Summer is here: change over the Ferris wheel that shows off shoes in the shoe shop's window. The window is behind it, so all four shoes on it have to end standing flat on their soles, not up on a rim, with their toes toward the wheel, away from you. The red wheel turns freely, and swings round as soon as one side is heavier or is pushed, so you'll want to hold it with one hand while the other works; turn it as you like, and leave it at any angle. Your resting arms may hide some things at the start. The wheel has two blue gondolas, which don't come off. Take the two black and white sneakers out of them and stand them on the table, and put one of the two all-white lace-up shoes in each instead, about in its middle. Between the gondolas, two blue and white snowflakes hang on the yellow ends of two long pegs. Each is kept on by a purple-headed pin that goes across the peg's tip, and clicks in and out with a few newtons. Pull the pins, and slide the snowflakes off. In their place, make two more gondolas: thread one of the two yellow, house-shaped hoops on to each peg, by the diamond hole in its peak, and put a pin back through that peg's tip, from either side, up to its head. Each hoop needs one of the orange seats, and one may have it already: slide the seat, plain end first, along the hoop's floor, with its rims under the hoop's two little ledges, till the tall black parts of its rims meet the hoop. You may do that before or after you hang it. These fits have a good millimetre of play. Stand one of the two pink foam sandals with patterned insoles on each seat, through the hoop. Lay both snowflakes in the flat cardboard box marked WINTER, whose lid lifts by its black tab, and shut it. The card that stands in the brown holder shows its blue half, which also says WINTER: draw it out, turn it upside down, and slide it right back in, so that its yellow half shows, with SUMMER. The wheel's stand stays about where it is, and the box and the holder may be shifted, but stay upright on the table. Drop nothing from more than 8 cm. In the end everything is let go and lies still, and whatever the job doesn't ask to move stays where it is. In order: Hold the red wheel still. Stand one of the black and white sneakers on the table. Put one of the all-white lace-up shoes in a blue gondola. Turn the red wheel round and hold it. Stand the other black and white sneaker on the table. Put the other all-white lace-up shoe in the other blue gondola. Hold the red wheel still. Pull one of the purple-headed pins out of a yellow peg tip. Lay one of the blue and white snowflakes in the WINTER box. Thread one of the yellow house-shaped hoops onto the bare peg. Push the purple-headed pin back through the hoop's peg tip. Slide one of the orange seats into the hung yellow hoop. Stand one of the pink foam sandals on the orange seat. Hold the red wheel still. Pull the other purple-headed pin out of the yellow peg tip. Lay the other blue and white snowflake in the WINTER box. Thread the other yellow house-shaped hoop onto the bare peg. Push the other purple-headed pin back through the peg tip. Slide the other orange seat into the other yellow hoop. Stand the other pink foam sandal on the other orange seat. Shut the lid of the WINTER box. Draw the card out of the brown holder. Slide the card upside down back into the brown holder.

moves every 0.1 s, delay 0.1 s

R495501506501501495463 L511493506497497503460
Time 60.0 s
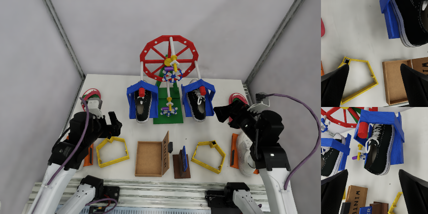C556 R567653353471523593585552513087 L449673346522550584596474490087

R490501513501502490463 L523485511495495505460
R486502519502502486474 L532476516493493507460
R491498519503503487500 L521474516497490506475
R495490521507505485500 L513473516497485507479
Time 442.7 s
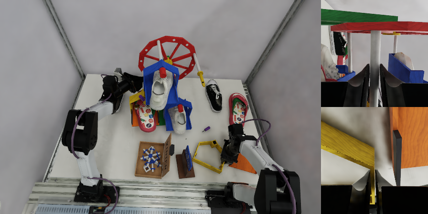C556 R586731323505599515590502457005 L485671412573498568494400504014

hold
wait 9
R500485500
R500470500
R499457503502500499496
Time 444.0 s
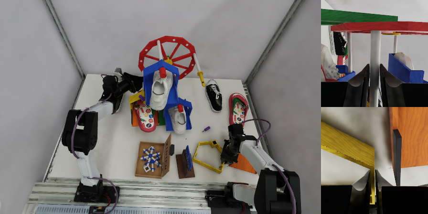C556 R586730322505599512590501457005 L485671412573498568494400504014

R499449510507499498496
R496449515514498495496
R493451518519497493496
R491454522522496491496
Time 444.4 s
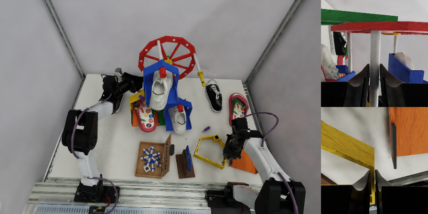C556 R585717326507597522592503460005 L485671412573498568494400504014

R493453526525497490496
R495452531528498490496
R496450534530499490496
R496448537532499490496
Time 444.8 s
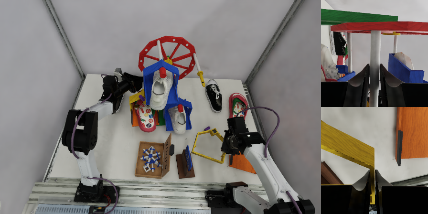C556 R582707331512590541595502468005 L485671412573498568494400504014

R495445541534499491496
R494444542535499492496
R494443542536498493496
R494442541537497494496
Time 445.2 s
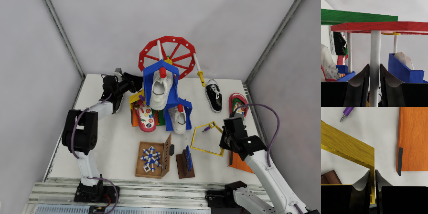C556 R579698338516578561596500474005 L485671412573498568494400504014

R493441539538496495496
R493443536538495495496
R492448532537494495496
R492452529536493496496
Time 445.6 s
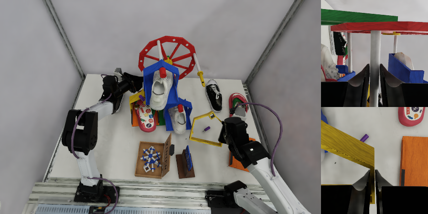C556 R577687346514557581598502481005 L485671412573498568494400504014

R491451528536492497496
R490448527536491499496
R488446525537490499496
R486444524537488500496
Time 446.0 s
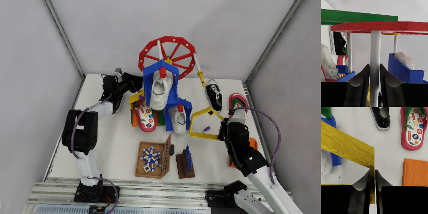C556 R575681352508536593600501491005 L485671412573498568494400504014

R485443522538488501495
R485441521538487501495
R486439520539487501495
R488441521535489502495
